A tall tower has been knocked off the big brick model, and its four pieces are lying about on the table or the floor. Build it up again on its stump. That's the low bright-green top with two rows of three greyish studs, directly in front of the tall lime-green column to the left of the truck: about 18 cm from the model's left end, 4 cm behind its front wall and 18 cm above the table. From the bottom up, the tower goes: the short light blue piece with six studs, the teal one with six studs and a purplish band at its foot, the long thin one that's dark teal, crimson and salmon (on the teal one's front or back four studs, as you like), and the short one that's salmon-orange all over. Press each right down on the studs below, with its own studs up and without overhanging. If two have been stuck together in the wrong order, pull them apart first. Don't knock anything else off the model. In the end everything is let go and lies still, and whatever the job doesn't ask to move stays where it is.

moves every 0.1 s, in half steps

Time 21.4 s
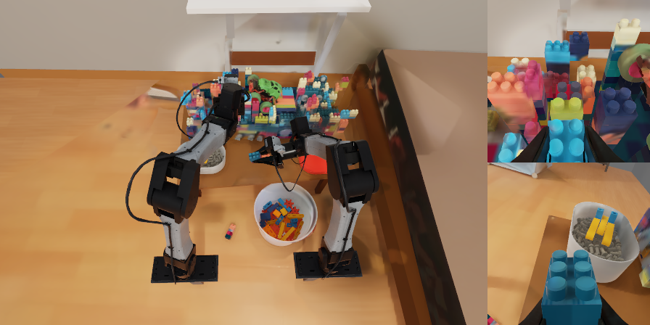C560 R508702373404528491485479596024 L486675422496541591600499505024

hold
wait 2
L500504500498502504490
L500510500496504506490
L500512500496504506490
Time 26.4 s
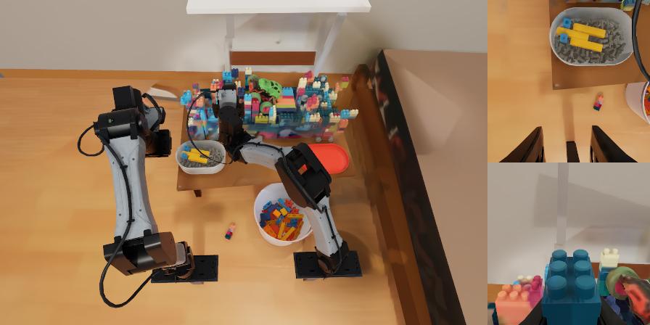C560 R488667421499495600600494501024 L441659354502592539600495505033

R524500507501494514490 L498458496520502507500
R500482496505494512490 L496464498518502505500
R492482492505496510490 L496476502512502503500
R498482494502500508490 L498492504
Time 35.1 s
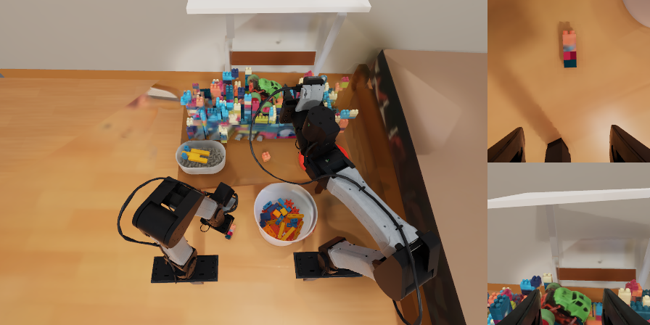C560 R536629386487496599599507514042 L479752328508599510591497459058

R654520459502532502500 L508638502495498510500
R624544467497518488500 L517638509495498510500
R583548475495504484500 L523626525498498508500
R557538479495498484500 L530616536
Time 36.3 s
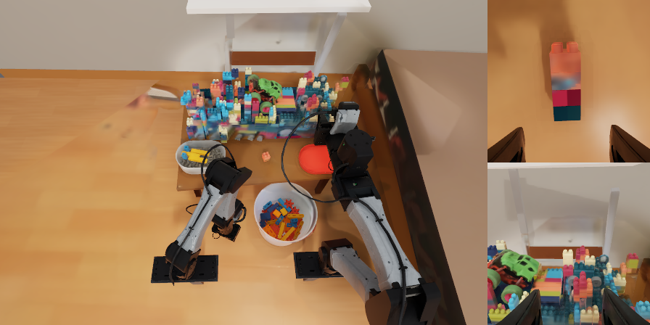C560 R558643379492505600600501508042 L483789331504600507592499460058

R516476499508508496500 L503502510
R512478499508508498500 L500502506
R510480499506506500500
R506486500
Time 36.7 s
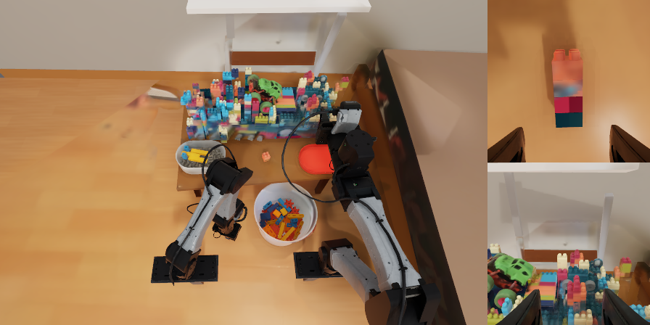C560 R560642379495503600600499505042 L483790332503600508592501460058

R502488500
R500488500
R500490500
R498490500
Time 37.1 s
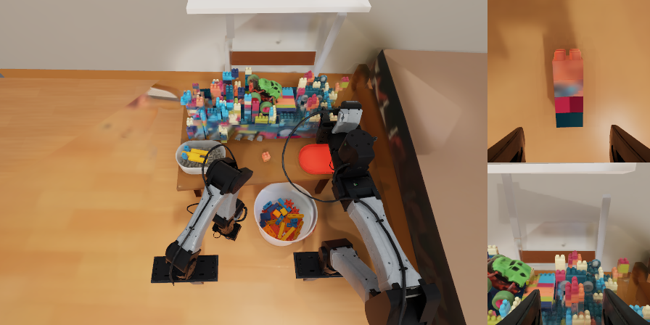C560 R560641379496502600600500504042 L483790332503600508592501460058

R498492500
R498496500
hold
hold
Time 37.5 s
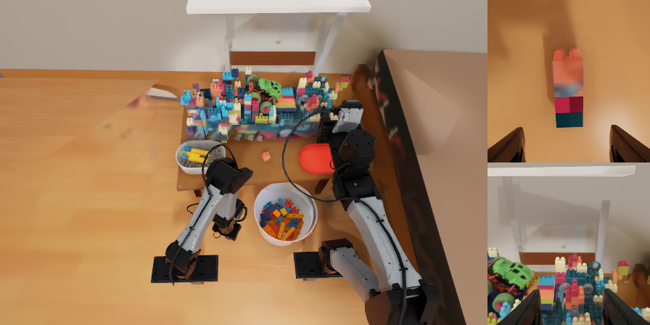C560 R560640379496502600600500504042 L483790332503600508592501460058

hold
L504514502
L506530504
L508544506
L506548506500498498500
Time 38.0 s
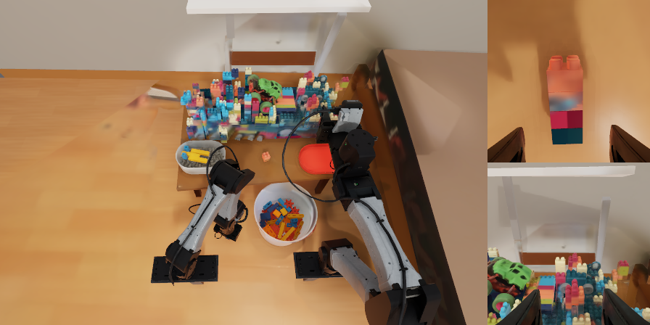C560 R560640379496502600600500504042 L484795333503600508591501460058

L504544506
L504540504
L502530502
L502520502
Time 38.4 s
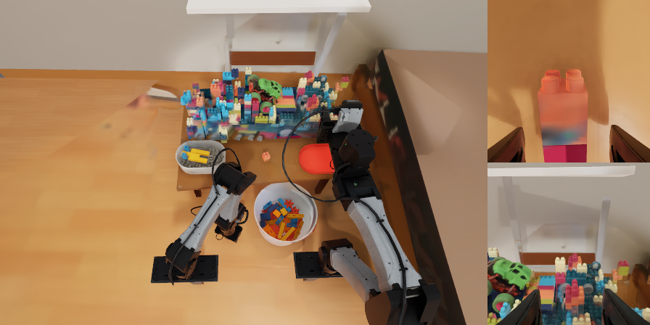C560 R560640379496502600600500504042 L484802333503600508592501460058

L502510500
L502504502
hold
hold
hold
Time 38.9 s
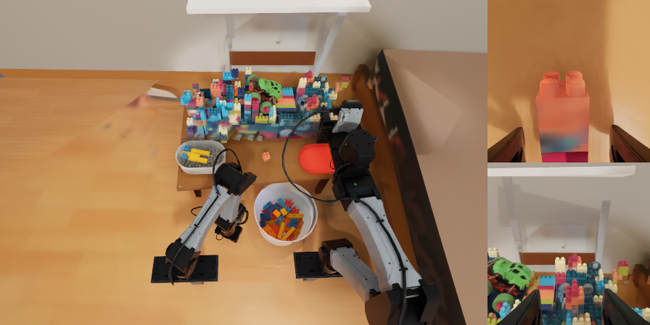C560 R560640379496502600600500504042 L484803333503600508592501460058

L502500500500500498460
L502500500500500498460
L500500500498500498464
L500500500498500500477
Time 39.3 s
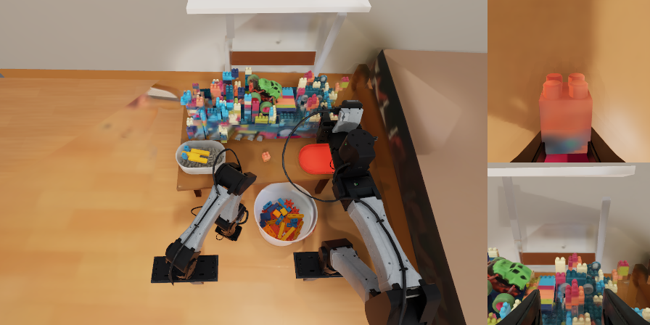C560 R560640379496502600600500504042 L485803333503600508592501460024

L500500500500500500477
L500500500500500500477
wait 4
L500470498
L502440498
L505388490
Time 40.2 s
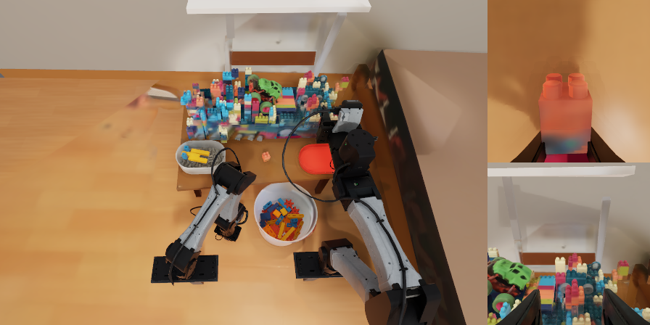C560 R560640379496502600600500504042 L483798332502600506592501460024

L511352485506498498490
L506342468508500496490
L499348450508498496490
L488356439
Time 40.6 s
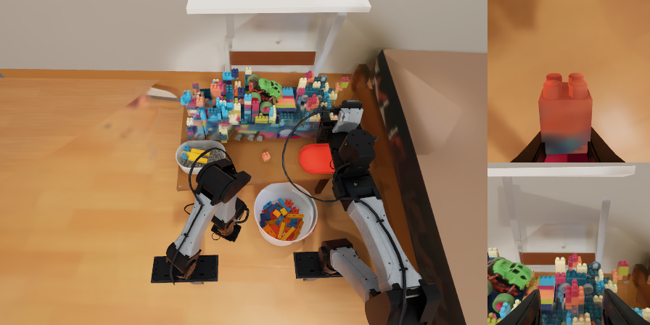C560 R560640379496502600600500504042 L483773324502600507591500459024

L487358443
L494360458508496496490
L502364474510496493490
L503366482512496493490
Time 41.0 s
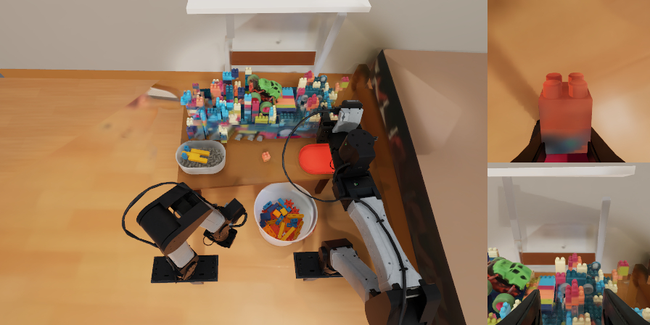C560 R560640379496501600600500504042 L480749313501600504591501459024

L499368484510496493490
L508356502514496491490
L519344517517496489490
L539354556529496482490
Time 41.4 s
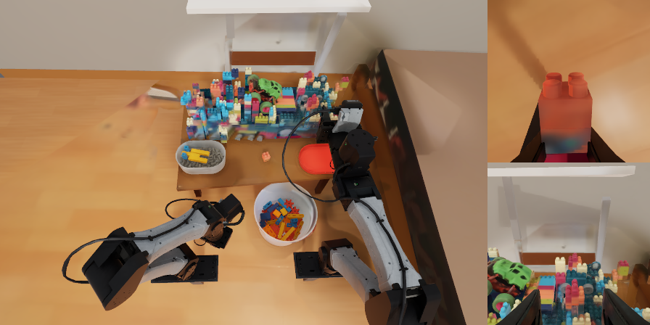C560 R560640379496502600600500504042 L478725310501600505592501460024

L555368589537496476490
L565396616545496475490
L564416631549498477490
L562432641551498481490
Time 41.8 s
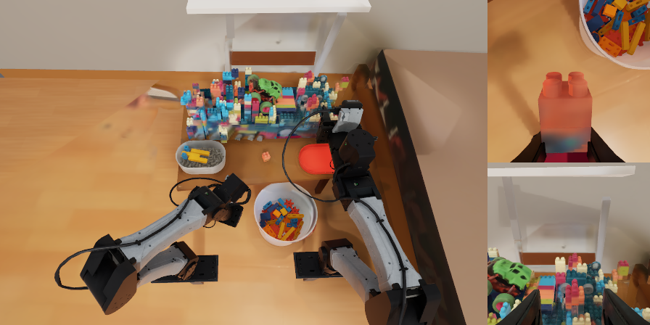C560 R560640379496502600600500504042 L491709328517595527592494462024

L554438643551498483490
L549432647553496485490
L540426646555494487490
L532418646555492489490
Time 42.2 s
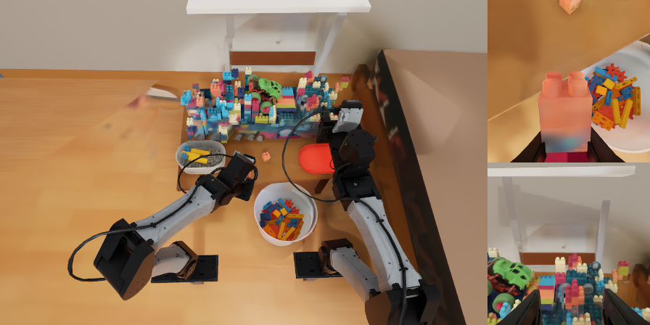C560 R560640379496502600600500504042 L501700352528580553593492463024

L524414647556490491490
L514408645558486491490
L506402644560484493490
L494396639560482495490
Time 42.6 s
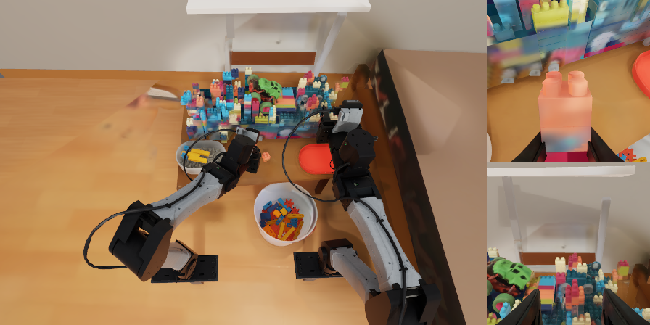C560 R560640379496502600600500504042 L506687377530556578595493468024

L486392637560480495490
L471386630562476494490
L461382624562474496490
L445378615564470496490
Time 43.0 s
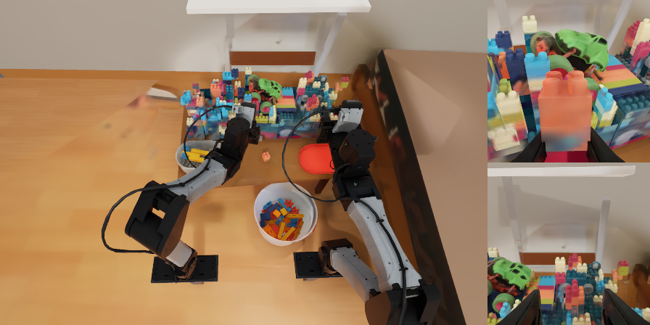C560 R560640379496502600600500504042 L504669399523522595597495478024

L434376608566466496490
L423386591562464496490
L418400575558462497490
L429448556536468502490
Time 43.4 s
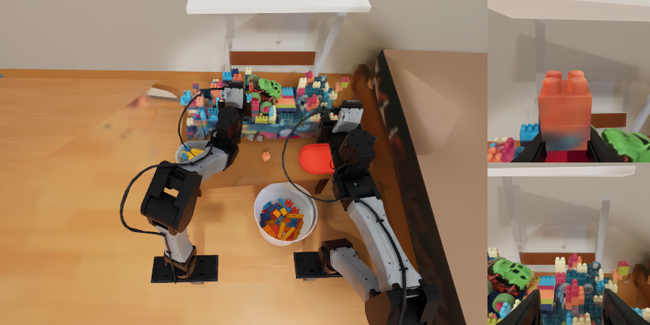C560 R560640379496502600600500504042 L493652414506485599600494493024

L443492545516474505490
L462510530504482508490
L475502519502488506490
L484484509504492504490
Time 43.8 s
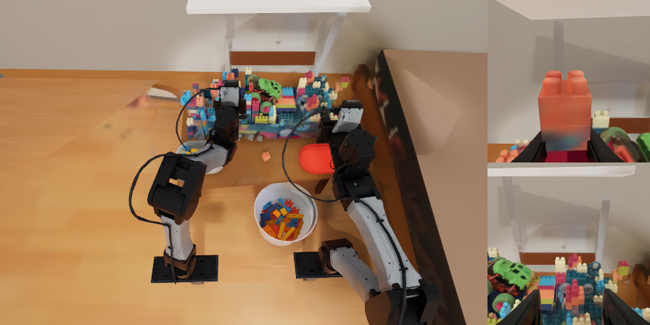C560 R560640379496502600600500504042 L488657419499485599600497500024

L488474505506494502490
L490474505506496500490
L490476503506496500490
L490476503506496500490
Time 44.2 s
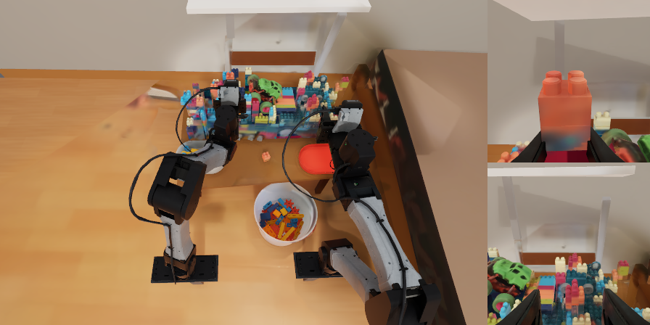C560 R560640379496502600600500504042 L488656419499484599600497501024

L490476503506496500490
L492480502506496500490
L494486500
L498492500
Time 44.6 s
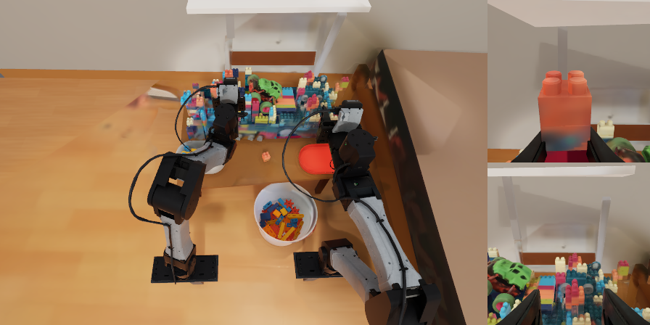C560 R560640379496502600600500504042 L487654420497482598600497502024

hold
hold
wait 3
L496510500498498500490
L492518502496494500490
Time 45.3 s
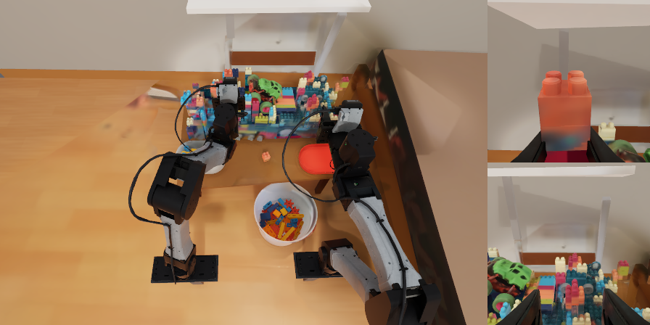C560 R560640379496502600600500504042 L486654420496481598600496503024

L492522502494496502490
L496524502494496502490
L498518500
L498518500
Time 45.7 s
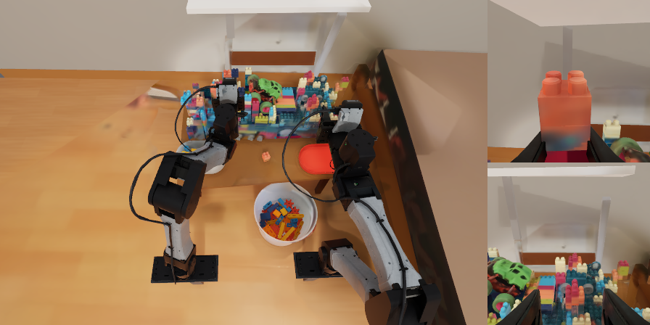C560 R560640379496502600600500504042 L486655420494482598600497505024

L500516500
L502514500
L502514500
L502514500
L502514500
L502512498
L502510498
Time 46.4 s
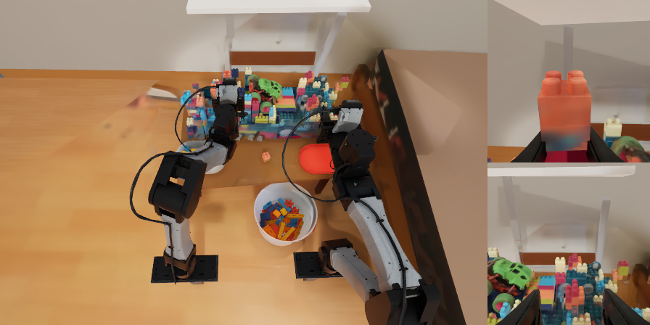C560 R560640379496502600600500504042 L486655420494483598600497505024

L502510498
L500510498
L500510498
L500510498
L500510498
L500506498
hold
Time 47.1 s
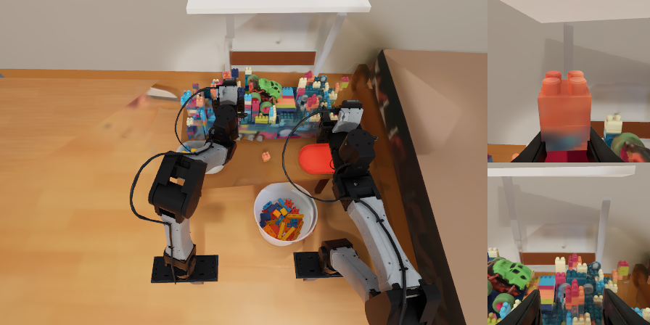C560 R560640379496502600600500504042 L486656420494484598600497505024

hold
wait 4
L500504500500502496490
L500510500498502492490
L500514500498502492490
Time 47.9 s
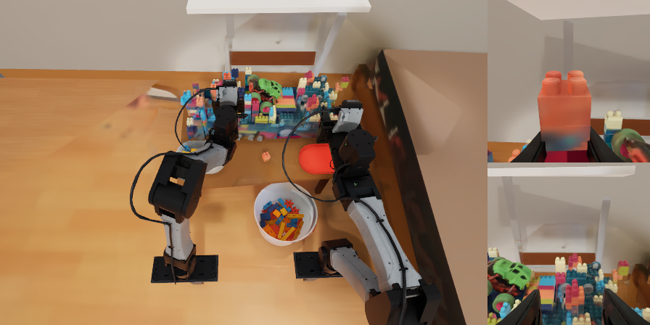C560 R560640379496502600600500504042 L485658420494485599600497505024

L500512500498502492490
L502510502498502494490
L502508504
L502508506498500498490
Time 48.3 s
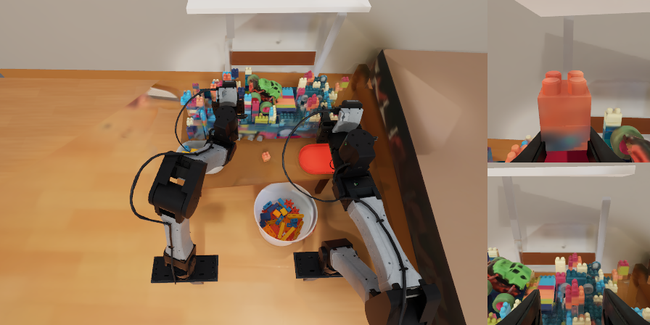C560 R560640379496502600600500504042 L485659420494486599600496505024

L502512508494500498490
L502516508486500505490
L502518508478500509490
L502516506482500507490
L502516506488500505490
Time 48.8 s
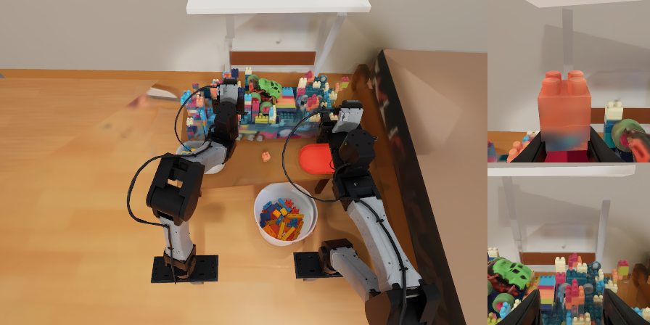C560 R560640379496502600600500504042 L486659420495492600600499505024

L502516504492500502490
L502514504494500502490
L502516504
L502516504494500502490
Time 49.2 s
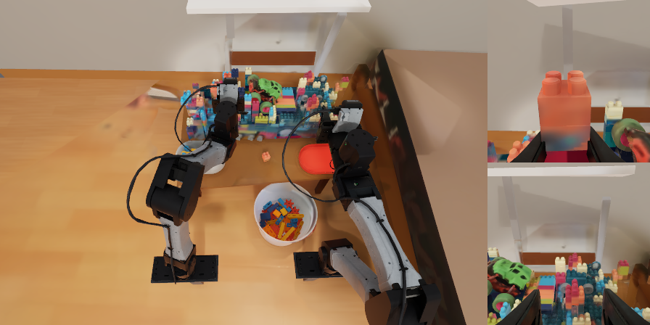C560 R560640379496502600600500504042 L486659420495492600600500505024

L502514504
L502514504
L500514504
L500514502
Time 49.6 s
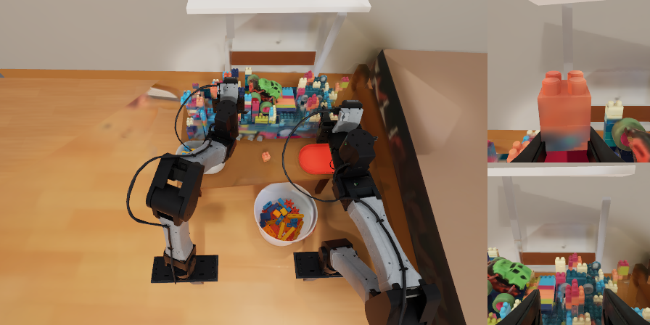C560 R560640379496502600600500504042 L486659421495493600600500505024

L500514502
L502514502
L500514502
L500512502
L500512502
L500512502
L500512502
L502512502
L502512502
L500512502
L500494500508500500490
L500476496518500499490
L498472496518500499490
L498466492514500497490
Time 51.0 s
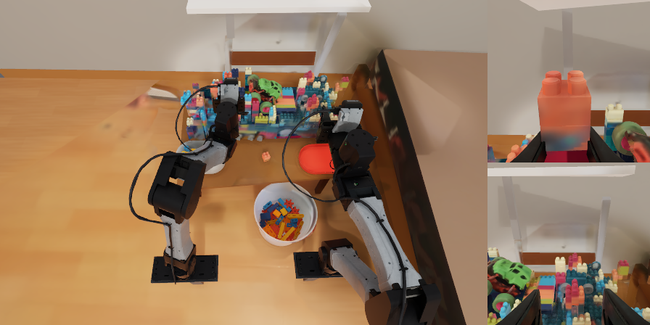C560 R560640379496502600600500504042 L486659421494490599600500506024

L498466492512500497490
L498466492512500497490
L498472492510500497490
L498476492510500497490
L498476492510500497490
L498476492510500497490
L498476492510500497490
L498476492510500497490
L498476494508500498490
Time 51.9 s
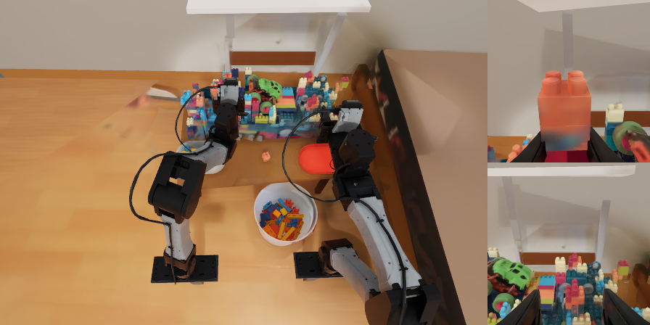C560 R560640379496502600600500504042 L486659421494489599600501506024

L498476494508500498490
L498476496506500496490
L500476496506500496490
L500476496506500498490
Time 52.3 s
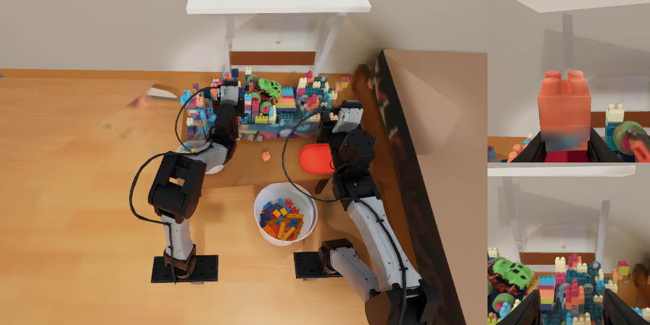C560 R560640379496502600600500504042 L486659421494489599600500506024

L498476496506500498490
L498478498
L498480498
L500482498
L500482498
L500482498
L500482498
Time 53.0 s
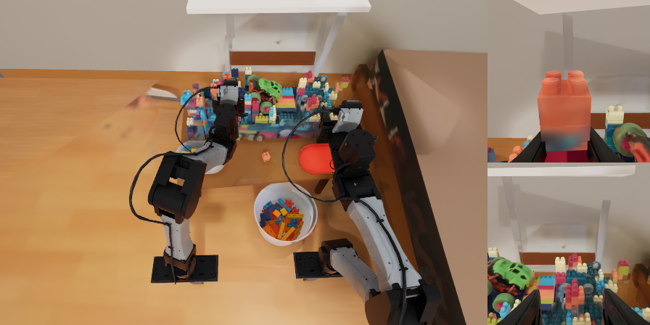C560 R560640379496502600600500504042 L486658420494488599600500506024

L500484498
L500486498
L500490500
L500494500
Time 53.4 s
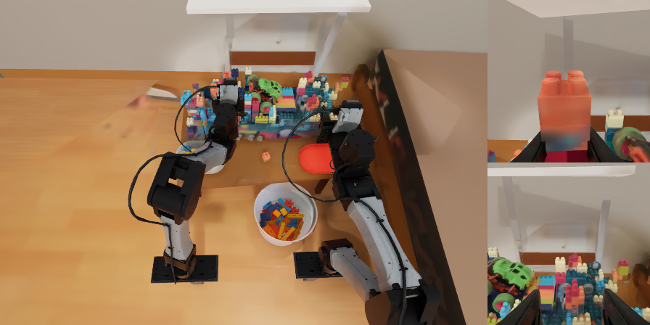C560 R560640379496502600600500504042 L485657420494487599600500506024

L500496502
L500496502
L500496502
hold
hold
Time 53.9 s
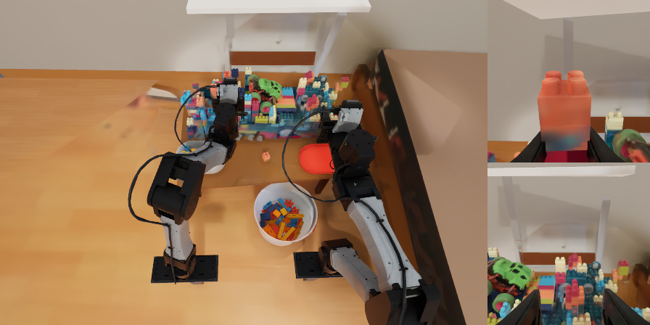C560 R560640379496502600600500504042 L486656420494486599600499506024

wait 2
L506504500
L510506499498502500490
L508506500
L506506500
L506506500
L506506500
L506508500
L506508500
L506508500
L504506500
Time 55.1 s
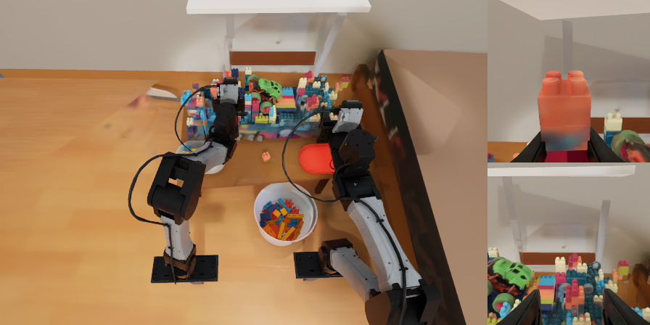C560 R560640379496502600600500504042 L486656420495486599600499505024

L502506500
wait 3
L500504500
L500506500
L500510500
L500514500496500502490
L500518500
L500522500
L502520502
L502524504
L502526504494500502490
L502528506492500500490
L502532506486500501490
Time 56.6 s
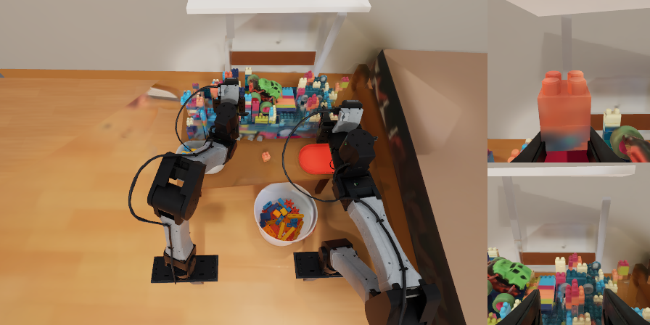C560 R560640379496502600600500504042 L486658420495489599600500505024

L502532506484500499490
L500518504490500499490
L500518500492500498490
L500518500494502500490
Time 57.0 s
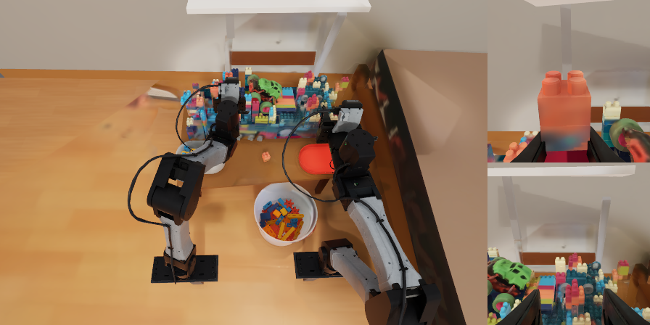C560 R560640379496502600600500504042 L487659421495493600600500505024

L500518500
L500518500
L500518500
L500518500
L500518500
L500518500
L500518500
L500516500
L500516500
L500516500
L498496498508500500490
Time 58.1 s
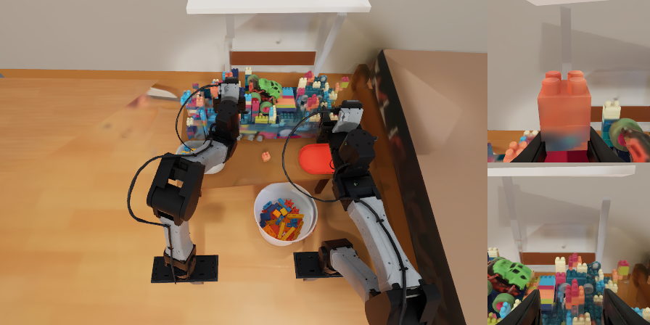C560 R560640379496502600600500504042 L487659421495493600600500505024

L498476496518500499490
L498472494518498499490
L496468498514498501490
L494478500508498502490
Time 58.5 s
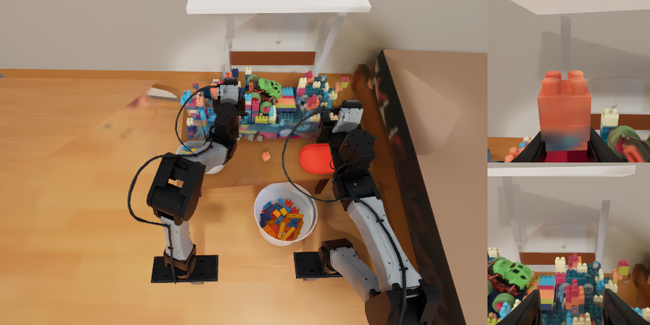C560 R560640379496502600600500504042 L486657420495488599600498504024

L494480500508498502490
L496484500508498502490
L496488500506498502490
L496490502506498504490
L498492502506498504490
